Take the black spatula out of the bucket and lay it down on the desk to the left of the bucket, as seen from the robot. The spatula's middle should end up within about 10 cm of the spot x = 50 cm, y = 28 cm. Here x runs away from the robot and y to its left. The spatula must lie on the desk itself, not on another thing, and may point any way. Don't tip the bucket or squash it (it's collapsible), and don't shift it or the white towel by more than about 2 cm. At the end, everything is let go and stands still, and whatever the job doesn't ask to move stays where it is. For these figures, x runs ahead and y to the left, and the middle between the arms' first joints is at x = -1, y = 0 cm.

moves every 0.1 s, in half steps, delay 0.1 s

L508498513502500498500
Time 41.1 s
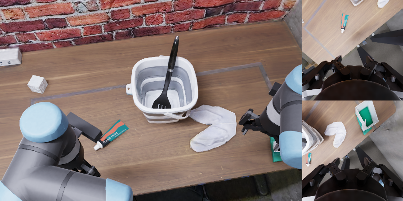C560 R577687324500600497585498447085 L452686303499600499585500447085

L516498527504498499500
L541494563509496495500
L557492590513494494500
L573490614515494492500
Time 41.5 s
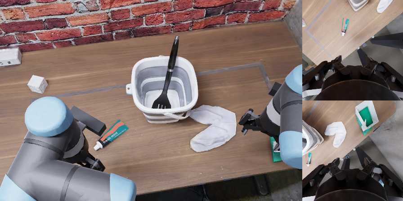C560 R577687324500600497585498447085 L458685312502600504586501449085

L577492619515494492500
L580494624515494492500
L580494624515492492500
L580496624515492492500
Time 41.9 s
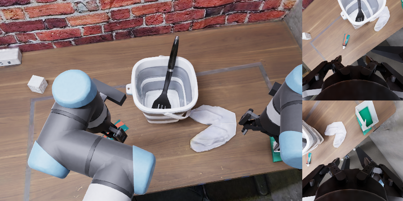C560 R577687324500600497585498447085 L472683334506599514588501453085

L580496622515494494500
L580498624515494494500
L580500624515494494500
L580502624517492493500
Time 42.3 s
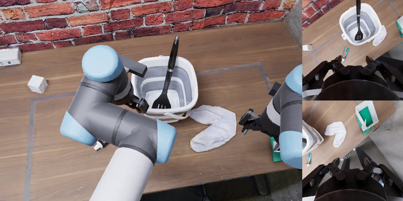C560 R577687324500600497585498447085 L486682357509597524590502457085

L580502624517494493500
L580504624517492493500
L578506623517492493500
L578512623520492491500
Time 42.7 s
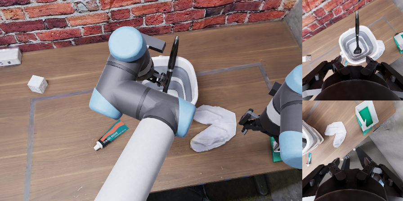C560 R577687324500600497585498447085 L500682379513592536592502461085

L578514623522492489500
L575520619524490489500
L570524612526488488500
L546526582524490489500
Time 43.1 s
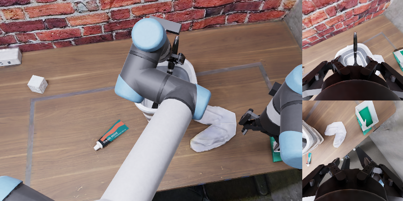C560 R577687324500600497585498447085 L514684401517585550594501467085

L530528555520492491500
L511520520509496495500
L505514507
L500510498
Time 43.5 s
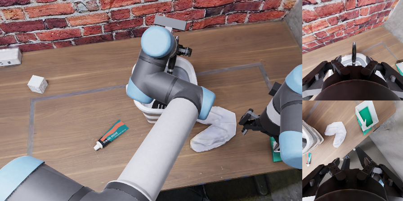C560 R577687324500600497585498447085 L518686408519579558595499470085

L500508498
L500508498
L498508498
L498508498
L498506498
L500506500
L500506500
L500504500
hold
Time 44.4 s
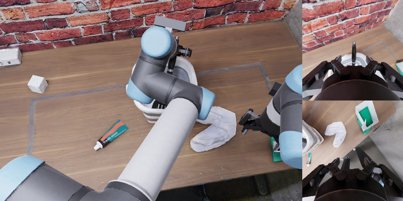C560 R577687324500600497585498447085 L517687408518579558596499470085

hold
L503512509
L507522517
L515544537502498500469
L520558552504498499469
L520562554504498499464
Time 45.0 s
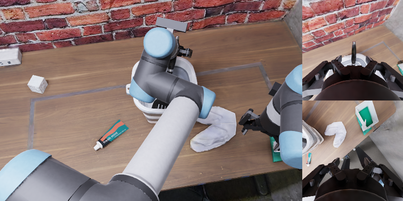C560 R577687324500600497585498447085 L520694413518579559596500471068

L517554547502500500480
L511538532500500500494
L506528525
L502512512500500500460
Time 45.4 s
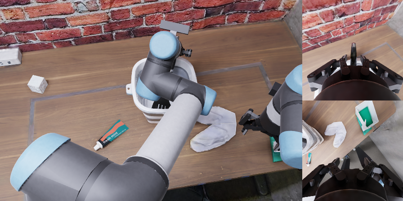C560 R577687324500600497585498447085 L522702419518579559596500471048

L501504508502500500460
L499498504502500500460
L500500502502500500469
L500502500500500500477
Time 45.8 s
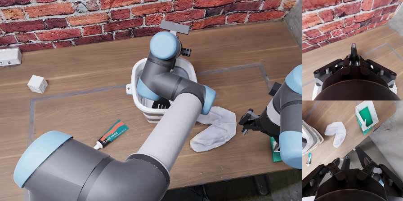C560 R577687324500600497585498447085 L522703420518578560596500471024

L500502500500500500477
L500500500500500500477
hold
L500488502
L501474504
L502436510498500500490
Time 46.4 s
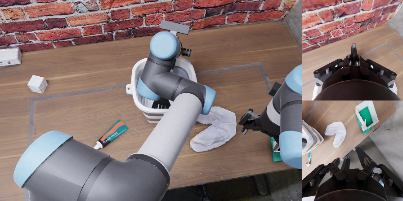C560 R577687324500600497585498447085 L522702420518579559596500471024

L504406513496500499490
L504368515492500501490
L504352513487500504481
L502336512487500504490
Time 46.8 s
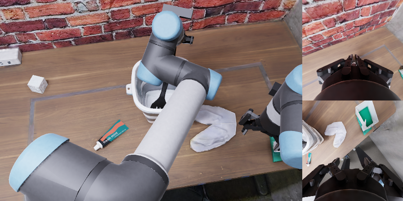C560 R577687324500600497585498447085 L523683423516582555596500471002

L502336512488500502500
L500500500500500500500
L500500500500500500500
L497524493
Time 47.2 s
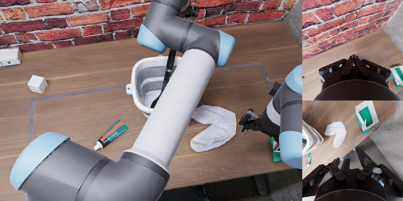C560 R577687324500600497585498447085 L523676423515584552596501471001

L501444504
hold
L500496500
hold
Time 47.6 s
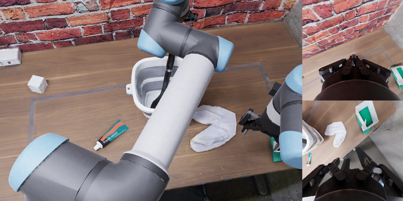C560 R577687324500600497585498447085 L524669424515585551596500471001

hold
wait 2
L494502487502500498540
L488508472502500498540
L475530438506502499540
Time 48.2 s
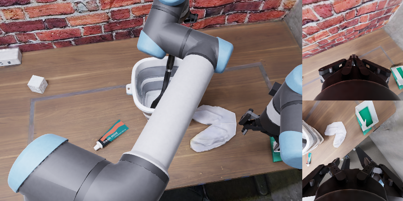C560 R577687324500600497585498447085 L523670422516584552596500471016

L467546414507502497540
L466572408510502498540
L470584420509502495540
L484574459509502497530
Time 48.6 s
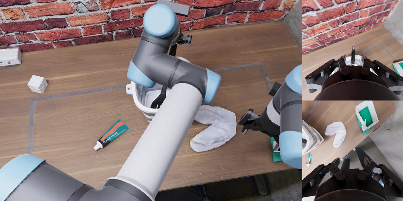C560 R577687324500600497585498447085 L518680409517582555595500470061

L496552487507502497517
L503522507
L502512502
hold
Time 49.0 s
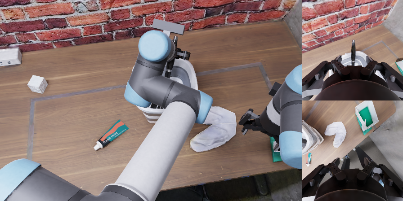C560 R577687324500600497585498447085 L516688406519579558595500469085

hold
L504512511
L507520523
L513542547500500500470
L519554562502498500470
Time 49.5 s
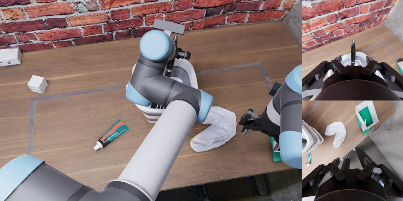C560 R577687324500600497585498447085 L517691409519579558595500469084

L519562562502498500465
L516554551502498500480
L511542536500500500494
L508530528
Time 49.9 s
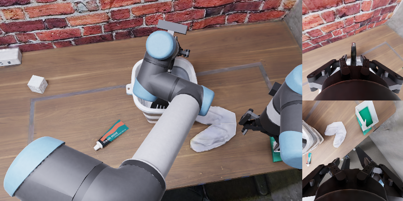C560 R577687324500600497585498447085 L520700418518579559595500470048

L502516514500500500460
L501506506500500500460
L498502502500500500460
L498502502500500500469
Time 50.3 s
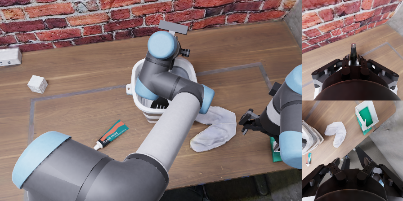C560 R577687324500600497585498447085 L521703420518579559595500470024

L498500502500500500477
L500502502500500500477
L500502502500500500477
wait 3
L500490502
L499478504
L502444510498500500490
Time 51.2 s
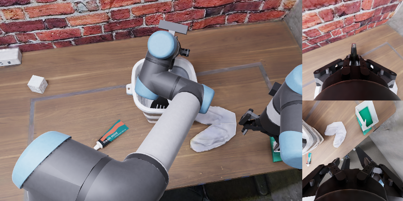C560 R577687324500600497585498447085 L521702420518579559595500470024

L504414515496500501490
L505376519487500504490
L505360521481500507490
L505348521477500507490
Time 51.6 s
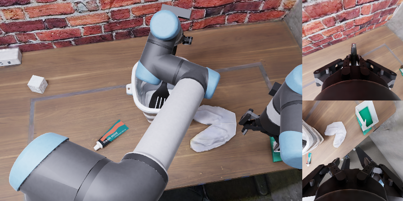C560 R577687324500600497585498447085 L522684424516584552595500470024

L505352521479500505490
L503370519485500504490
L504388517490500502490
L502426510
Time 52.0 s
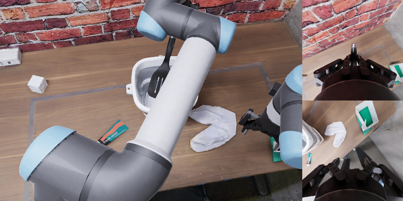C560 R577687324500600497585498447085 L523660427514589543595500470024

L503450509
L499482504
L500492502
hold
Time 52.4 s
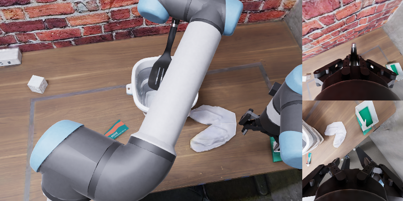C560 R577687324500600497585498447085 L523654428514589542595500470024

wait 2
L485504492
L470506483498498502490
L431514461493494503490
L401516444489492504490
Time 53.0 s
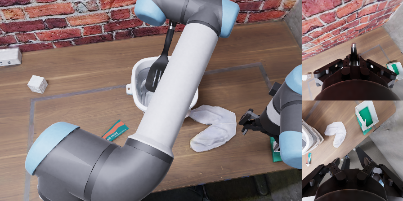C560 R577687324500600497585498447085 L520655426513590541596500470024

L375526430483488504490
L371530430481486503490
L371540428479484505490
L373546428477484505490
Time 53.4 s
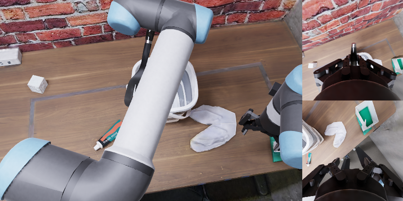C560 R577687324500600497585498447085 L496662413507595531598500479024

L377554429475482504490
L379562431473482504490
L383570431471480504490
L385574434471480502490
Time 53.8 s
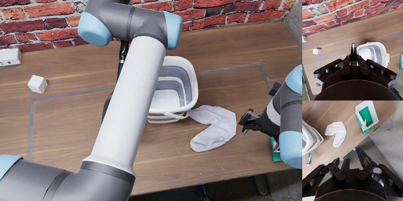C560 R577687324500600497585498447085 L474674401501599515599500490024

L393582435471480502490
L396588438472482500490
L402598440474482500490
L405606445474482498490
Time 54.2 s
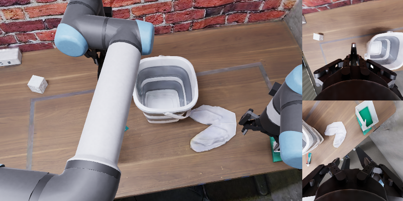C560 R577687324500600497585498447085 L458688392500600499600500501024

L415616448478484501490
L420622453478486499490
L429632459484490500490
L435636464486492498490
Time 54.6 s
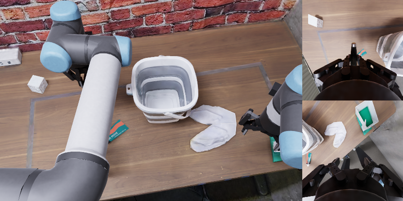C560 R577687324500600497585498447085 L442708383501599486599500510024

L446640467492496499490
L452644472
L463644478
L470640483
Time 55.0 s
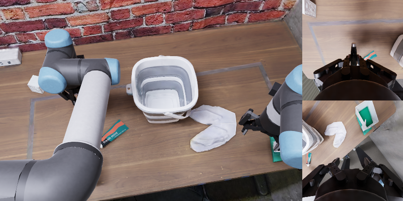C560 R577687324500600497585498447085 L432736377503598481599500513024

L484614487
L489592492
L495562495
L497550495
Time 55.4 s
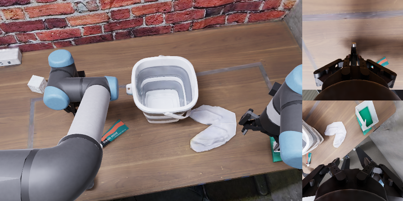C560 R577687324500600497585498447085 L429754376503598481599500513024

L499532496
L498526498
L498514498
L498508498
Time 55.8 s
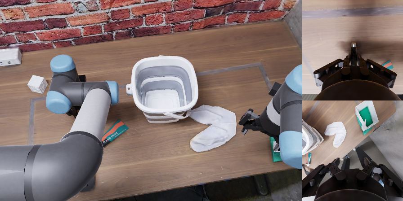C560 R577687324500600497585498447085 L429757376503598481599500513024

L499504496
L498504498
L498504498
hold
L498500498500500500526
L498500498500500500526
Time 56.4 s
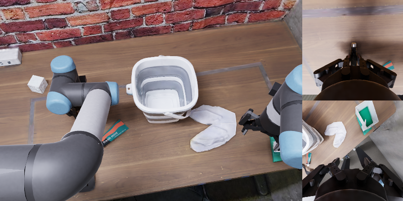C560 R577687324500600497585498447085 L429758376503598481599500513024

L500500500500500500526
L500500500500500500518
L500488502500500500505
L499478504
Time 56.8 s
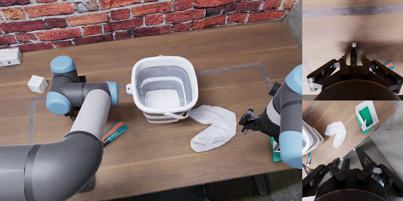C560 R577687324500600497585498447085 L429758375503598481599500513050

L499450506
L498426510
L498392510502500500515
L499374508502500500515
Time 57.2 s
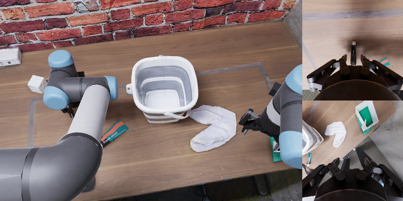C560 R577687324500600497585498447085 L429748376503598480599500513050

L500378502502500500533
L500392500502500500520
L500426500502500500519
L500446502502500500506
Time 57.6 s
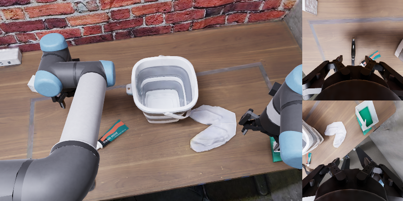C560 R577687324500600497585498447085 L429729376503598480599500513083

L500472502
L500482502
L500490502
L500490502
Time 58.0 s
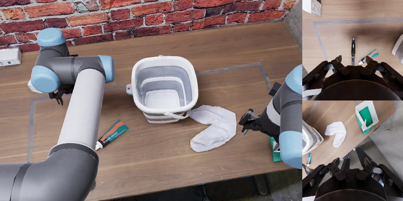C560 R577687324500600497585498447085 L429727376503598480599500513085

L500490502
L500492500
hold
hold
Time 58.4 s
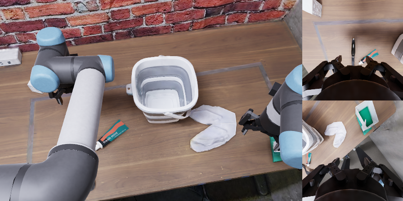C560 R577687324500600497585498447085 L429726376503598481599500513085

hold
hold
hold
hold
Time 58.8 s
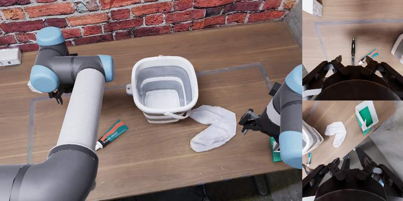C560 R577687324500600497585498447085 L429726376503598481599500513085

hold
hold
hold
hold
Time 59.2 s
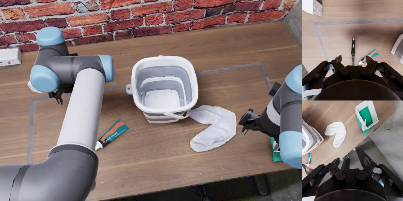C560 R577687324500600497585498447085 L429726376503598481599500513085

hold
hold
hold
hold
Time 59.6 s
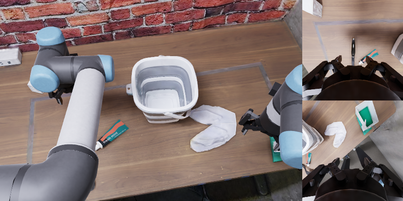C560 R577687324500600497585498447085 L429726376503598481599500513085

done
